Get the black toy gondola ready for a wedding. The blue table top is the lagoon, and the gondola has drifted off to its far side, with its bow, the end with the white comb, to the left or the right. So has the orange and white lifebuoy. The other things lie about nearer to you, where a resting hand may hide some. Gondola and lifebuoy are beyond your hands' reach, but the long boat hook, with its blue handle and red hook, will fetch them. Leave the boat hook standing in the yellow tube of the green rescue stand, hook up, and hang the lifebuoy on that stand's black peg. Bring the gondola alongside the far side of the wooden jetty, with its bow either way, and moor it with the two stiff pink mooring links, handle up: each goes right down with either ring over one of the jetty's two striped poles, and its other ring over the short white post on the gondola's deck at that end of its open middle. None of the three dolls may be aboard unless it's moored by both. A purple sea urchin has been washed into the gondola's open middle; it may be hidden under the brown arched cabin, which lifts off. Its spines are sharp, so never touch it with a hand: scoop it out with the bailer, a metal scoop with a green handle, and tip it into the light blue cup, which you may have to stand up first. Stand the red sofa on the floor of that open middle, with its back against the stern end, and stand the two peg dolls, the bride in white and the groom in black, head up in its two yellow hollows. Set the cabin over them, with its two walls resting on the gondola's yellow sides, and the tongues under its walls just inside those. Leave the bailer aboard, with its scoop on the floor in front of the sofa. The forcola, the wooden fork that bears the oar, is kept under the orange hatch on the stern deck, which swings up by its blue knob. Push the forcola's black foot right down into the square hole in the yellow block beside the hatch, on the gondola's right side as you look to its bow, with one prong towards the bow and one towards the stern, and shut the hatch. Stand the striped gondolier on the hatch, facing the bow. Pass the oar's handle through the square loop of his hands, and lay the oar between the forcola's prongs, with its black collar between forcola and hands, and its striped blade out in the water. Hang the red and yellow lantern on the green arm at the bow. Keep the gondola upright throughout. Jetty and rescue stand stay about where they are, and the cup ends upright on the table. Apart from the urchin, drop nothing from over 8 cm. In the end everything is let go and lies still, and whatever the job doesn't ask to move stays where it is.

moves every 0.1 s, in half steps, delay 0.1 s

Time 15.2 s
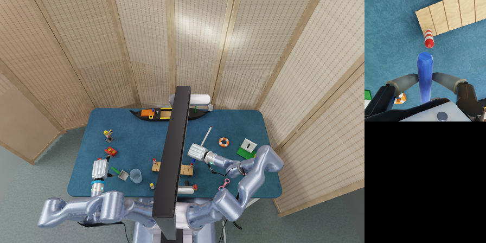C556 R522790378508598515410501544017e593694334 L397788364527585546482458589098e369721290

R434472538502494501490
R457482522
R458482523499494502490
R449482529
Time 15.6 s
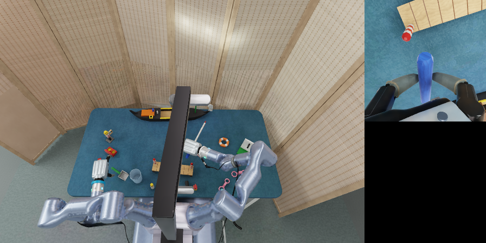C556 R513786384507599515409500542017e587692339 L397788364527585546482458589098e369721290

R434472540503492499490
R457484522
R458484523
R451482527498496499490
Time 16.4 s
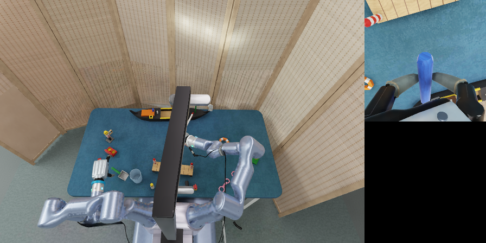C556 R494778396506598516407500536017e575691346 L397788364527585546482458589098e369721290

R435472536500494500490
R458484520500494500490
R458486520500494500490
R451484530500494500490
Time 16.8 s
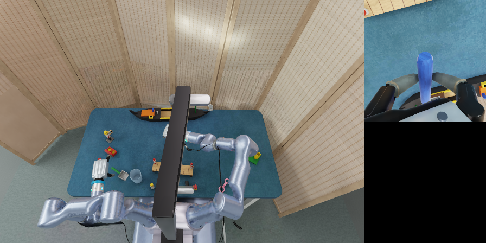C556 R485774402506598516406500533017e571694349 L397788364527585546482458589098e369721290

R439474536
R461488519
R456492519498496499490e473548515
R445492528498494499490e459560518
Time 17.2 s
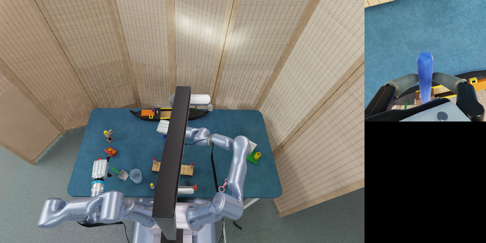C556 R476770408506598517405500531017e568703352 L397788364527585546482458589098e369721290

R446490526498494503490
R451516515495496504490
R453536517496496502490
R466560508
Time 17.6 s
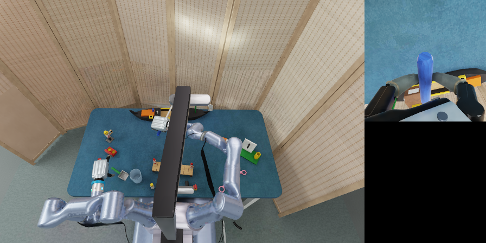C556 R467770415505598519404500528017e560714355 L397788364527585546482458589098e369721290

R478570497
R489570495
R494558498
R495546497
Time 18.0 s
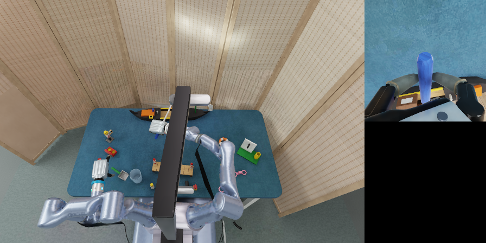C556 R463783415505598518403500526017e554725354 L397788364527585546482458589098e369721290

R498538496
R497530498
R497524498
R498520496
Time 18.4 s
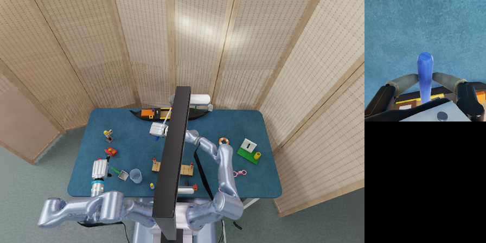C556 R463790415505598518404500526017e552731353 L397788364527585546482458589098e369721290

R499516497
R499514497
R499514497
R498516499
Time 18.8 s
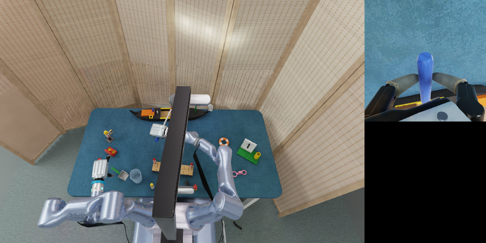C556 R463793415505598518404500526017e552733352 L397788364527585546482458589098e369721290

R498512499
R498506496
R499502497
hold
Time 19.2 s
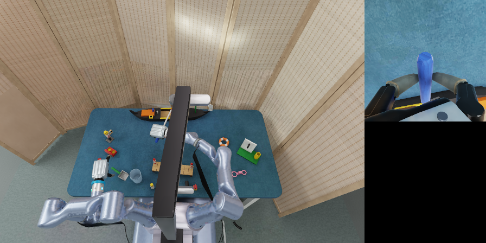C556 R463795415505598517404500527017e551735352 L397788364527585546482458589098e369721290

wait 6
R499504497494500501490
R501510496488500504490
R501520491491498503490
R501526484
R515520460498492499490
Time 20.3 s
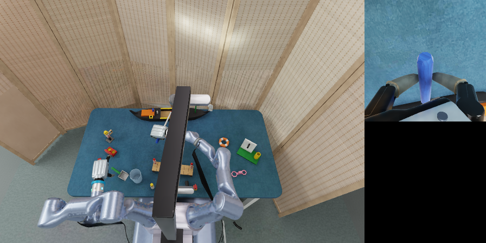C556 R463797414503599512403499526017e551737351 L397788364527585546482458589098e369721290

R531508444499488497490
R531500453501488498490
R535500456501488498490
R535500444500486500490
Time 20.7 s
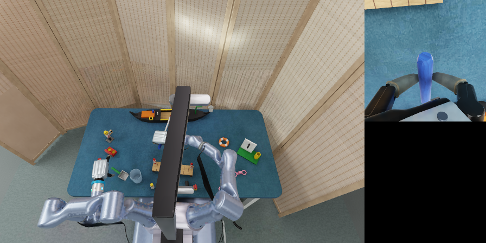C556 R467799404502599512402500518017e559738349 L397788364527585546482458589098e369721290

R528502451500490500490
R529502450498488499490
R535502441498486499490
R528502451498488499490
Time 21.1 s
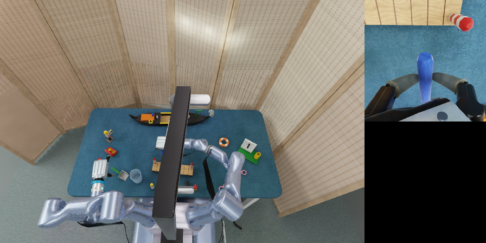C556 R473799394501599512400500510017e569739346 L397788364527585546482458589098e369721290

R529504450498488499490
R535502441500486500490
R528502451498488499490
R530502452498488499490
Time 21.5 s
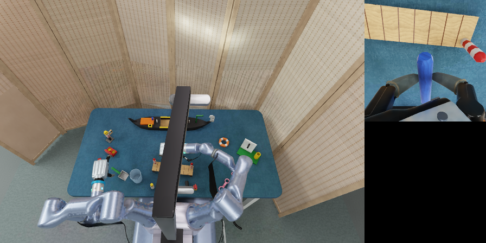C556 R479799384500599513400500501017e577740341 L397788364527585546482458589098e369721290

R535502441498486499490
R527500453498490499490
R527500453498488499490
R535502444498484499490
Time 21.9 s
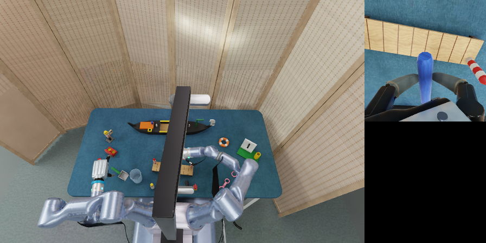C556 R484799375499599513400500493017e583741337 L397788364527585546482458589098e369721290

R527500456497488501490
R527500456497490501490
R534500446498486499490
R525500456498488499490
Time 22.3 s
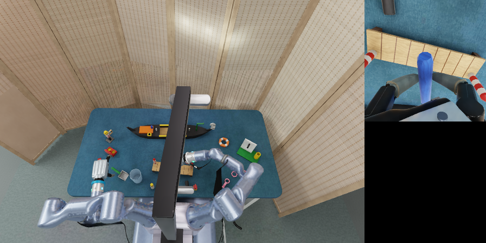C556 R490799366498599513401500484017e588742332 L397788364527585546482458589098e369721290

R526500457497488501490
R536500447500484500490
R539500435498482499490
R535498441498484499490
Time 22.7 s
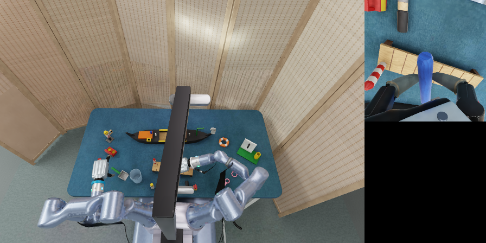C556 R496799356497599513403500474017e593742327 L397788364527585546482458589098e369721290

R523500465497490501490
R520500470497492501490
R521500468498490499490e514488490
R522500464498490499490e514486490
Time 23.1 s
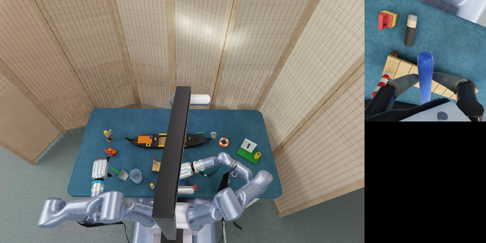C556 R501799349496599512405500467017e596741323 L397788364527585546482458589098e369721290

R514500476498494499490
R512500479498494499490
R512500479498494499490
R512500479497494501490
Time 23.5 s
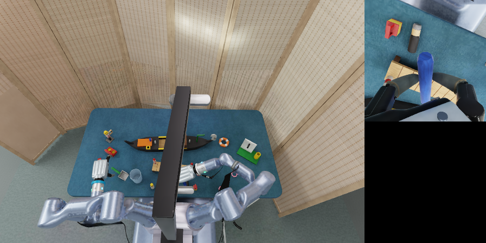C556 R504799345496599512407500463017e598740321 L397788364527585546482458589098e369721290

R509500482497494501490
R509500482
R509500482498496499490
R509500482498494499490
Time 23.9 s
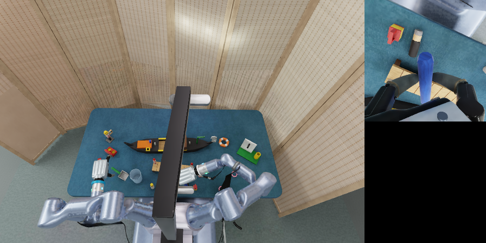C556 R506799343495599511408500461017e599739320 L397788364527585546482458589098e369721290

R506502487
R504500491
R502500494
R502500494
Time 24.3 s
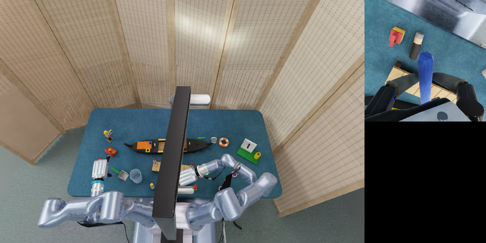C556 R506799341495599511409500459017e599739319 L397788364527585546482458589098e369721290

R502500494
R502500494
R502500494
R502502494
R501502496
R501502496
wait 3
R507500486500496500490
R514500476500492500490
R515500471500490500490
R513498477500492500490
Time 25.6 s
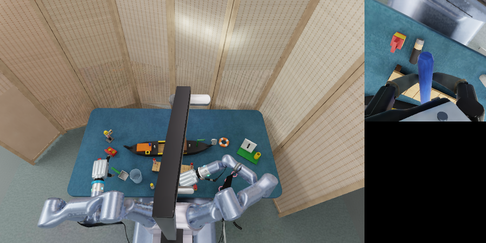C556 R508799338495599511410500456017e600739318 L397788364527585546482458589098e369721290

R513498477500492500490
R513498477502492501490
R511498481502492501490
R509498482500494500490
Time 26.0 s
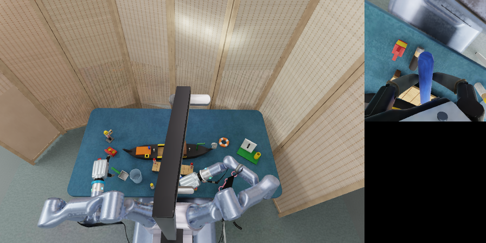C556 R511799333494599510413500451017e601738316 L397788364527585546482458589098e369721290

R508498488500496500490
R508500488500496500490
R508500488502494501490
R506500487
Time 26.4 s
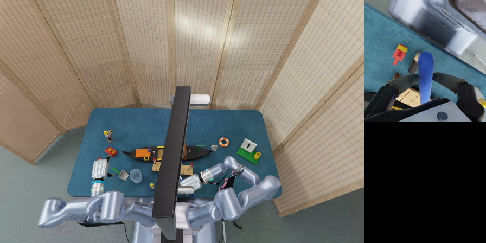C556 R513799330494599510415500448017e602738315 L397788364527585546482458589098e369721290

R504498491
R506498492500496500490
R507498490
R505498489500494500490
